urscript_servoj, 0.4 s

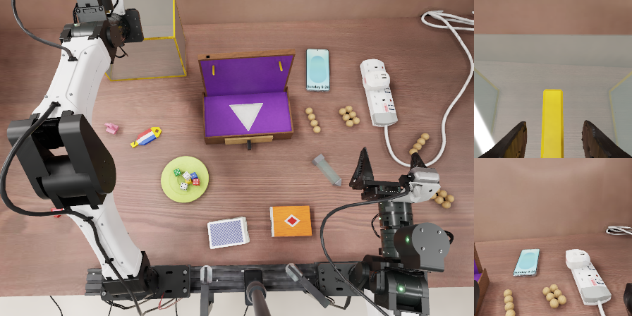R joints -7 0 1 -2 -4 2, 245 -273 209, 100 -9 -2, -9 -99 -6, 96. L joints 3 126 108 -25 1 1, 608 299 185, 74 5 -67, 6 -100 -1, 38. Camera 63 33 785, 30 0 -95, -1 -100 -1
servoj([-0.1289, -0.0001, 0.0188, -0.0325, -0.0629, 0.0365]) # right
rq_move(2) # right
servoj([0.0541, 2.1916, 1.8894, -0.4287, 0.0133, 0.0232]) # left
rq_move(154) # left

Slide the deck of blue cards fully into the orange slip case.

servoj([0.0170, 1.8672, 1.5713, -0.4079, -0.0114, 0.0089]) # left
rq_move(150) # left
